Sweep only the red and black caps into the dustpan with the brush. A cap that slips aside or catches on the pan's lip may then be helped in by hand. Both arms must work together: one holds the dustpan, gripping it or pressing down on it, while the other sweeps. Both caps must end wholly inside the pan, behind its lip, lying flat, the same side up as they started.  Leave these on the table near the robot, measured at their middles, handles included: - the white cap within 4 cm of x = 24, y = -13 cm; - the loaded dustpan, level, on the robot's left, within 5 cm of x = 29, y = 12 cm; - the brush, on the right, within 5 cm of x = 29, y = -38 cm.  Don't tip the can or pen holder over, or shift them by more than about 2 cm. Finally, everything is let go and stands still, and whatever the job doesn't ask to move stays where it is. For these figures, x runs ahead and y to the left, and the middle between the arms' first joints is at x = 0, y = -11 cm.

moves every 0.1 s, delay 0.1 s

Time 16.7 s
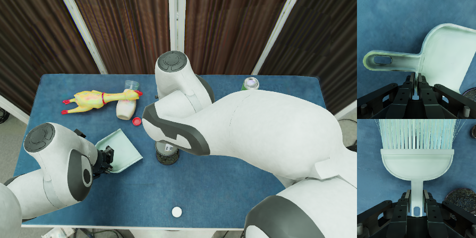C568 R496704333497600499525500403020e545575248 L438705289513599498562493578005e429554218

R526495492499481503490 L493513502499496501496
R526495492499481503490 L497513501
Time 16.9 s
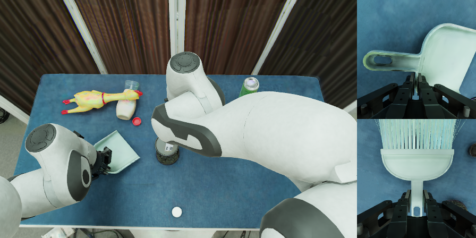C568 R500703331496600499535500406020e548573247 L436707289513599498560494580005e428555221

R526494491498481502490 L500511501499499501496
R526495488498481502490 L499508501
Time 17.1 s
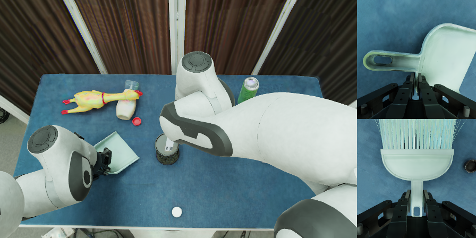C568 R506703330495600497548500412020e551572245 L436710289512599498559494581005e427556223

R524494487498481502490 L500506501
R524494486498482503490 L500506501
